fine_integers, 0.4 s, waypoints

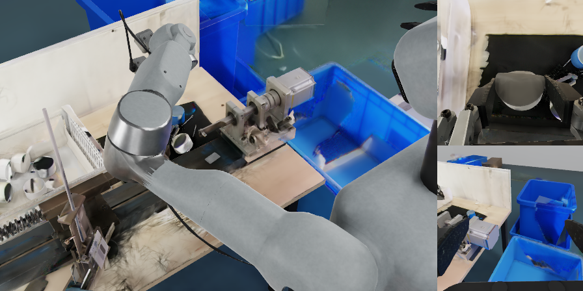R 420 -457 392, 89 36 -27, 38 -93 -1, 100. L 730 120 164, 43 11 -90, 8 -99 -9, 53. Camera -205 541 1077, 56 -40 -72, -58 -81 0
41976,-45674,39200,-22851,-4407,-17387,10040,73036,12000,16378,-29629,-918,-6751,5290

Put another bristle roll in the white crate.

41976,-45674,39200,-22851,-4407,-17387,10040,74985,27837,16833,-27971,-4938,-6470,1214
